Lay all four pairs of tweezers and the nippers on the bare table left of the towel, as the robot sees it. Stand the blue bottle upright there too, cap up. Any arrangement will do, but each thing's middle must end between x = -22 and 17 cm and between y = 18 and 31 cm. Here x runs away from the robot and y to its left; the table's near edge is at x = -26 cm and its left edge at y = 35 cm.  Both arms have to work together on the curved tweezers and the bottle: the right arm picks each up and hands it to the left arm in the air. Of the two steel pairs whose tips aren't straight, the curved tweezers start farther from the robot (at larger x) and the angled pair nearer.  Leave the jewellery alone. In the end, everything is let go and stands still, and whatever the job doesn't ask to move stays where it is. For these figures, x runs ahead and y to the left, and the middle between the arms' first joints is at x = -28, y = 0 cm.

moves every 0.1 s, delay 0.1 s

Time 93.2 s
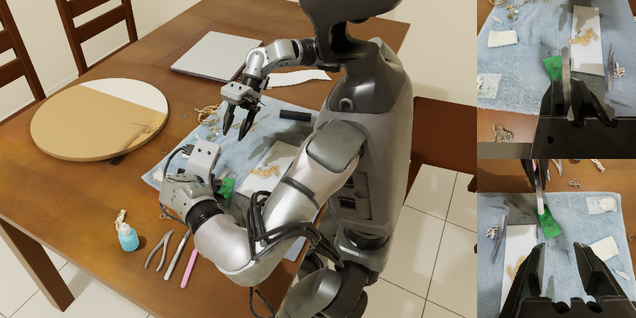C543 R496639419463575445417501556036e555605455 L489649387535562570591496459009e501610320

R516490538493516507514 L501501443508494502492
R510492528495512506507 L498502443508494502492e530492480
R505491520496509506500e521502498 L496504443508494503492e529504486
R500493509498504504500e509504498 L495512448505494503492
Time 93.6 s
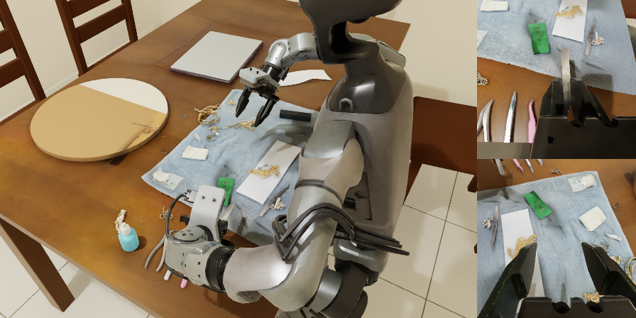C543 R503638432450569448429502570053e570604457 L492653364530557576594496466009e513604309

R500496506499502502500 L498520451502496503492
R499497503 L502526463
R499499502 L504529472
L507526482497501497492
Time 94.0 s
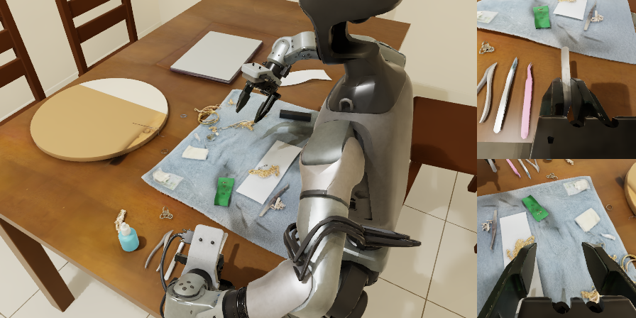C543 R503637433448567448430501572053e572605456 L489659350523554581596502471009e518611309

L508522487497501497492
L508516491497500497492
L508512494498500497492
L507508496498500497517e495496500
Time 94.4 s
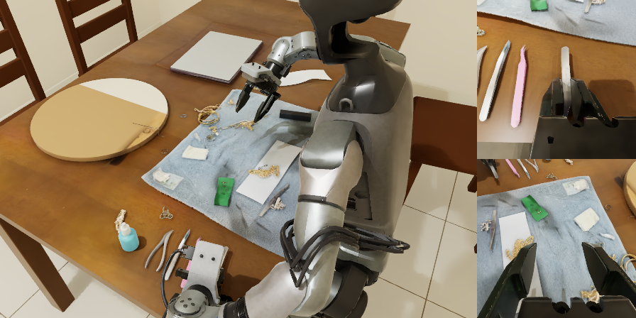C543 R503637433447567448431501572053e572605456 L490664347523555580596502471009e517616312

L506506497499500497517e495494499
L505504497499499497512
L506503498500499497500
L505502497
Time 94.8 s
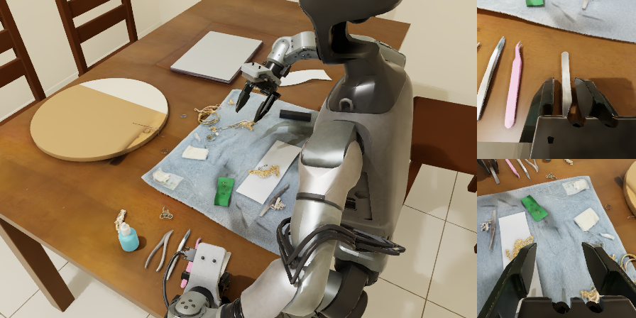C543 R503637433447567448431501572053e572605456 L490666347525555580595501469024e516616312

L504502498
L503502498
L502502498
hold
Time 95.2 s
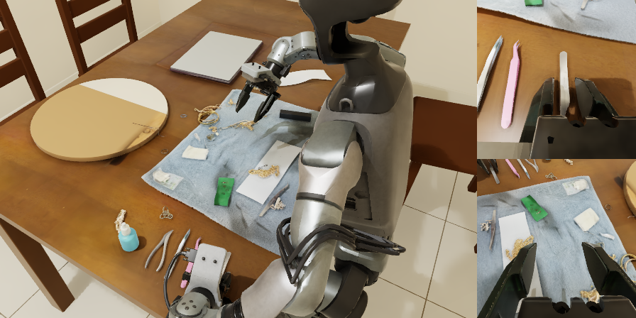C543 R503637433447567448431501572053e572605456 L491666347526555580595500470024e516615312

hold
hold
hold
L501492502
L502485504499501501500
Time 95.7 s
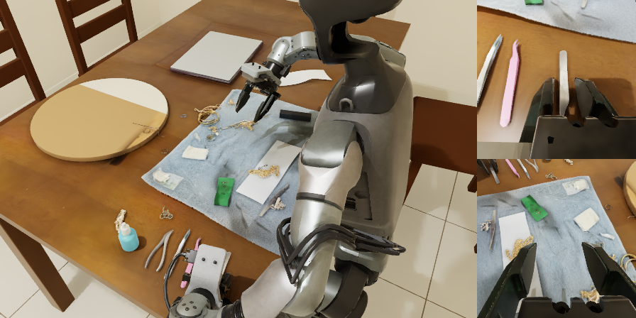C543 R503637433447567448431501572053e572605456 L491666346526555579595499470024e516614312

L505475513498504502500
L506469522498506503500
L514470536498509503500
L518473547498510504500
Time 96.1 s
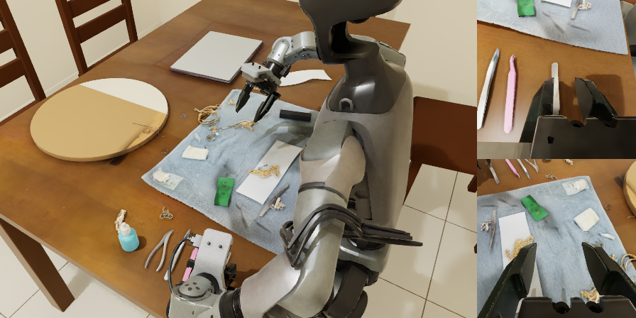C543 R503637433447567448431501572053e572605456 L495658349529560574594498465024e515603308

L525482556496512505500
L530489559495512506500
L531498557495512506500
L533505549493512504500
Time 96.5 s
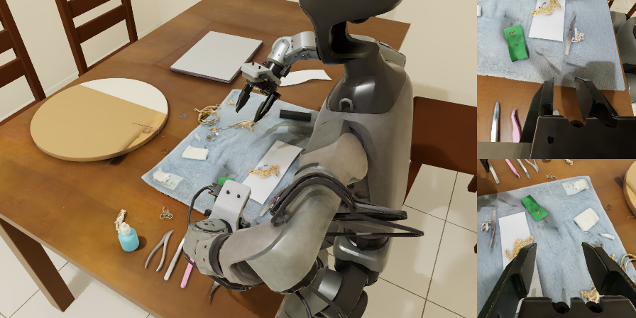C543 R503637433447567448431501572053e572605456 L502651368535565567588501453024e509593310

L531513536490511502500
L530519524488510501500
L521517512490508501500
L513513507493506501500
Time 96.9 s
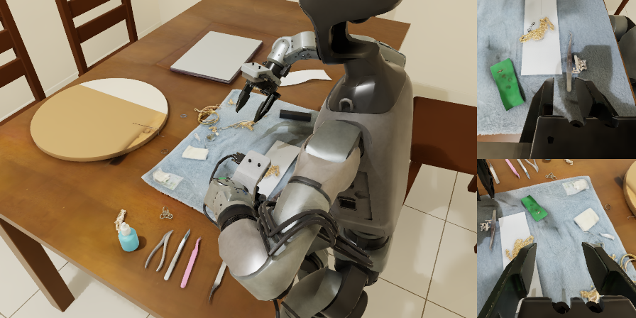C543 R503637433447567448431501572053e572605456 L511653384541570559581502442024e505605314

L506508501495503501500
L503503501
hold
hold
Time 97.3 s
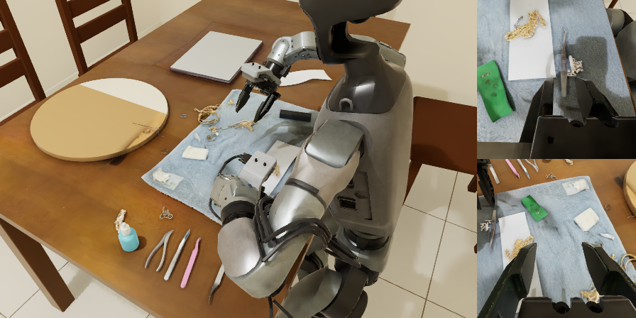C543 R503637433447567448431501572053e572605456 L514656384543573553580497439024e504610317

L499499502
L499499502
L499499502
L500499502
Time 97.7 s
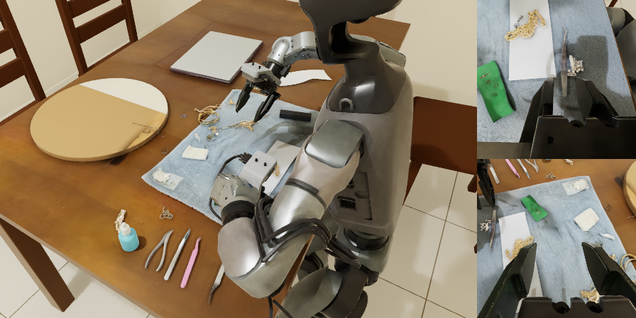C543 R503637433447567448431501572053e572605456 L514656384542574553579498439024e504610317

hold
hold
hold
L501505500
L502511499500498500500
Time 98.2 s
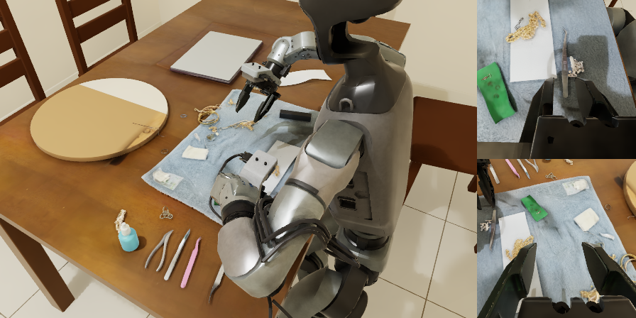C543 R503637433447567448431501572053e572605456 L514656385542574553579499439024e504610317

L502517499
L501520499501497500500
L500518500
L500515499
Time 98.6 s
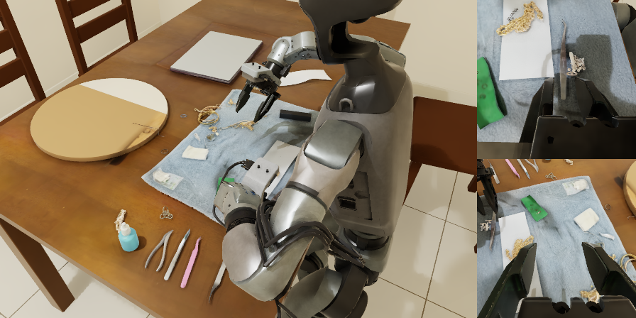C543 R503637433447567448431501572053e572605456 L515662384542573554580498440024e505613317

L499510500
L500507499
L500504500500499500476
L500504499499499500476
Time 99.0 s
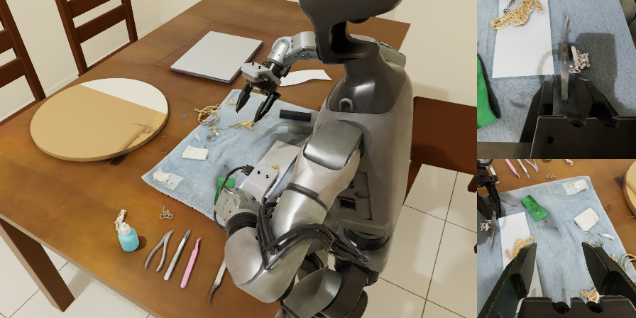C543 R503637433447567448431501572053e572605456 L515664385542573555580499440018e506614317

L498504498498498501489
L498503498498498501493
L498503498498498500493
L498503498499499500493
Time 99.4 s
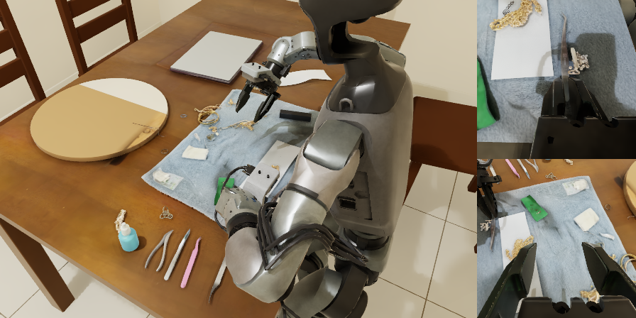C543 R503637433447567448431501572053e572605456 L515664385542573555580499440008e506614317

L498495498
L498487497
L497477495
L499468497
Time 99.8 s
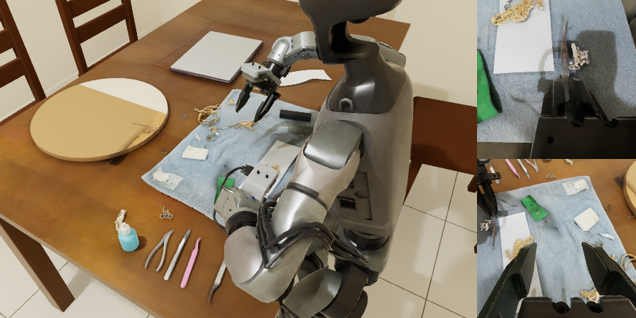C543 R503637433447567448431501572053e572605456 L514663383540575553581499441007e506612317

L500470499
L501476500
L502485501
L502490502
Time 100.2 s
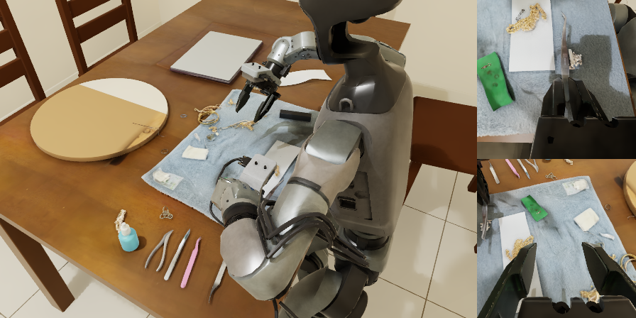C543 R503637433447567448431501572053e572605456 L512656382539575554582499442007e505606315

L503493503
L503495502
L502495502
L502496502
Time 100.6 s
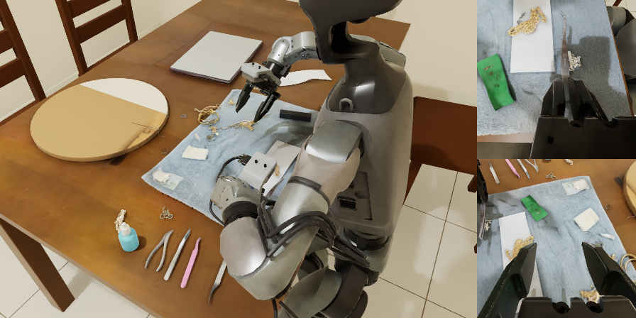C543 R503637433447567448431501572053e572605456 L513655382539574554582499442007e505606314

L502497502
L501498501
hold
hold
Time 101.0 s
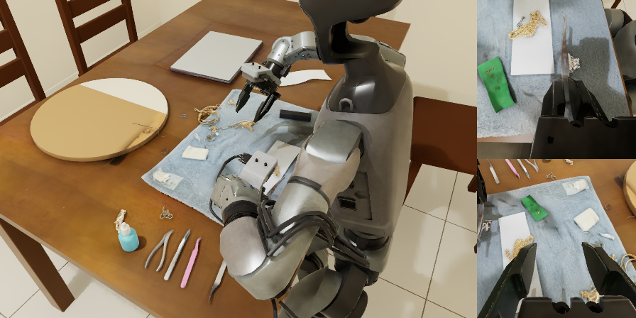C543 R503637433447567448431501572053e572605456 L513654382540574555581500441007e505605314

hold
hold
L492500489499497500493
L484500479500494500493
L470499466501491501493
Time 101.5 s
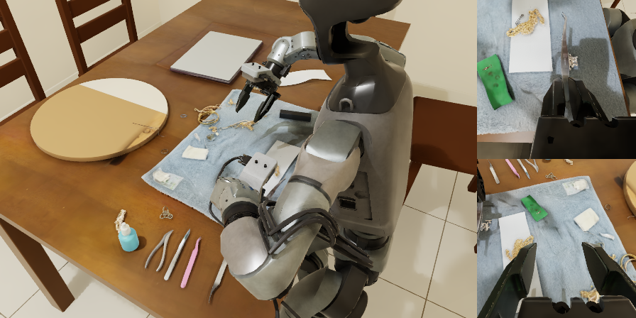C543 R503637433447567448431501572053e572605456 L513654379540574554582497442007e505602314

L460496462503489502493
L452494457504487503493
L446491460507486505493
L444491460508486506493e520518484
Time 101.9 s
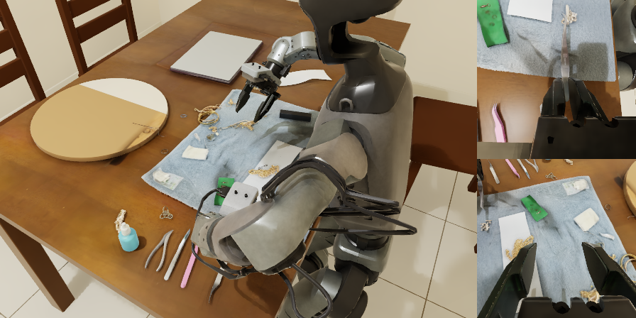C543 R503637433447567448431501572053e572605456 L502656361536576555588492454007e507587312

L446496455506485506493e532540470
L455509450499488504493
L463517454495494502493
L483529462495496497493
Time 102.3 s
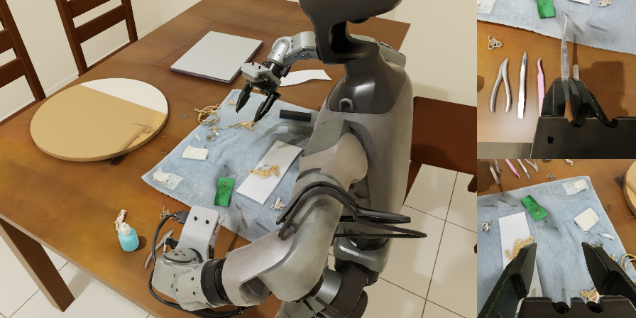C543 R503637433447567448431501572053e572605456 L484654349520571568595504468007e512596309

L494534468494497496493
L500528478494499497493
L502522484495499497493
L503515489496500498493
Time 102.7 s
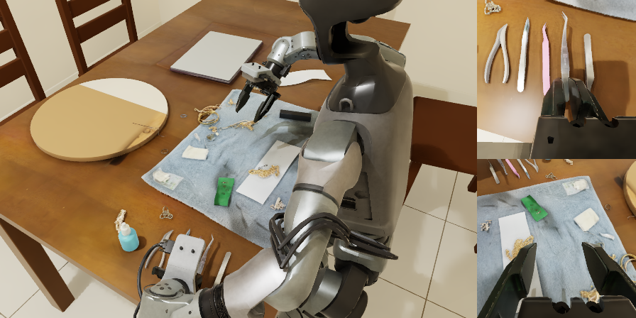C543 R503637433447567448431501572053e572605456 L480663342519572567596502471007e511608311

L502511493
L502507494498500499514
L502505496498500499514
L502503496498500499511
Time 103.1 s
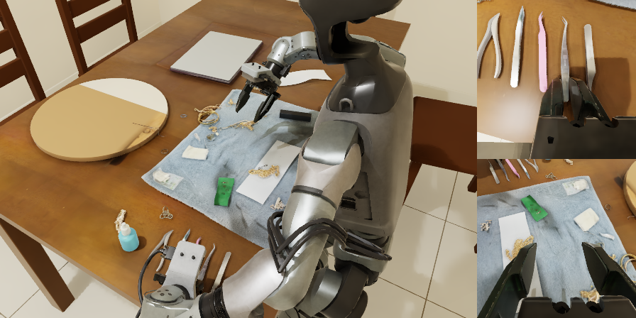C543 R503637433447567448431501572053e572605456 L480666340520572566595501470014e510611313

L502503496
L501502496
L501502496
L501502497
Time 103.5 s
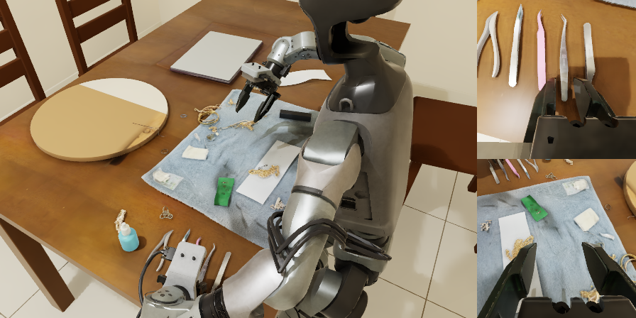C543 R503637433447567448431501572053e572605456 L480666340521573565595500470020e510611313

L500501497
hold
hold
hold
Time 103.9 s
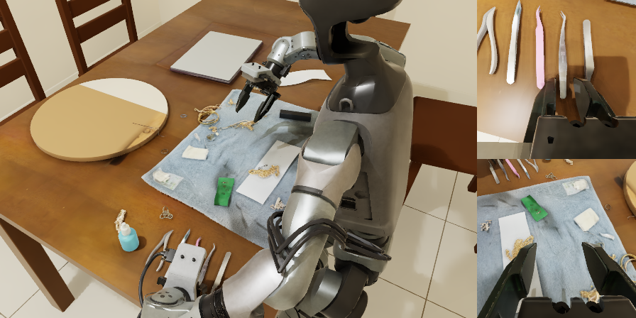C543 R503637433447567448431501572053e572605456 L480666339521573565595499470020e510611313

hold
L500484500
L500467500
L497446505
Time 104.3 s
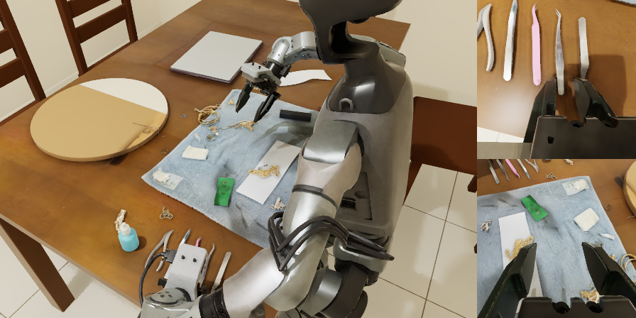C543 R503637433447567448431501572053e572605456 L482664337523575562595497469020e511607312

L494435511505498502500
L493444514506498503500
L488454519509499505500
L483468518510499508500
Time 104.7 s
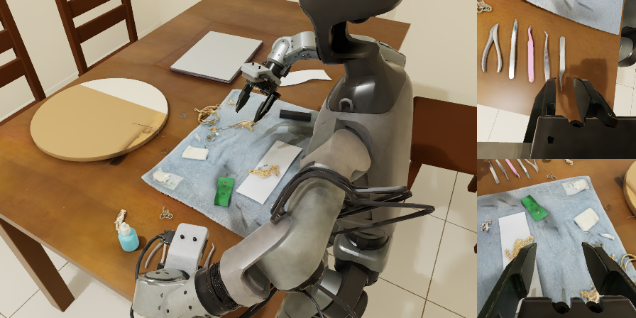C543 R503637433447567448431501572053e572605456 L484647335525576559595491470020e511589309

L487481510506499506500
L494493504503498503500
L497497501
L498498500
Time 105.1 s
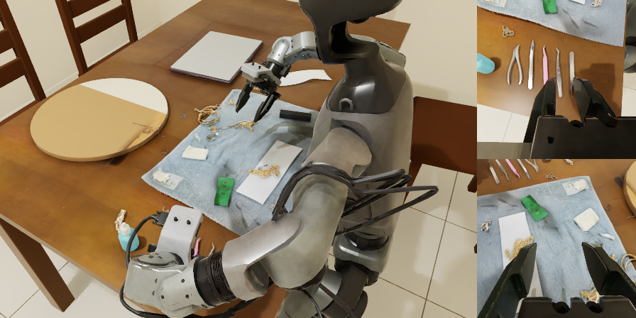C543 R503637433447567448431501572053e572605456 L481642339522574563595499469020e512588309

L498499500
hold
hold
hold
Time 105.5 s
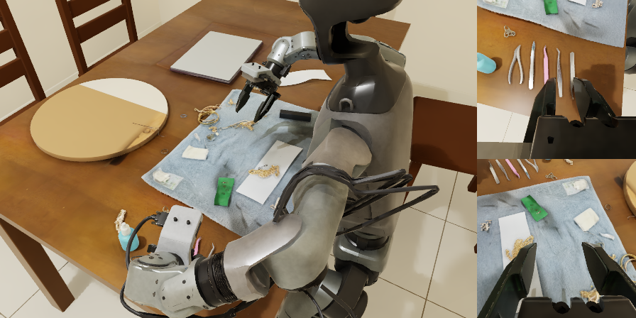C543 R503637433447567448431501572053e572605456 L480641339521574564595499470020e512588309

hold
hold
hold
hold
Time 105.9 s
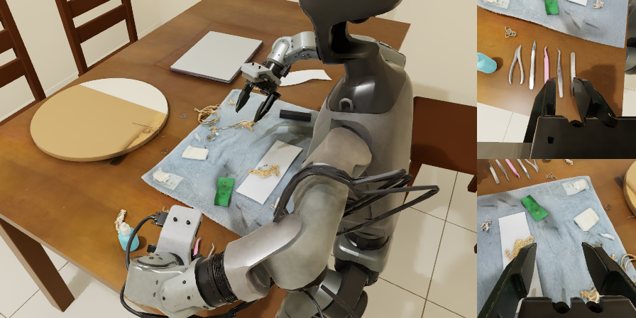C543 R503637433447567448431501572053e572605456 L480641339520574564596499471020e513588309

hold
hold
hold
hold
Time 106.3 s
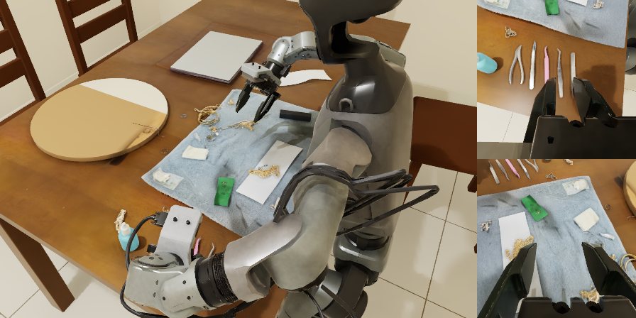C543 R503637433447567448431501572053e572605456 L480641339520574565596499471020e513588309

hold
hold
hold
hold
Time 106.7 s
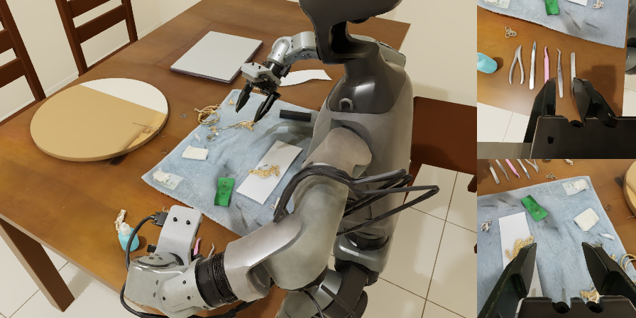C543 R503637433447567448431501572053e572605456 L480641339520574565596499471020e513588309

done
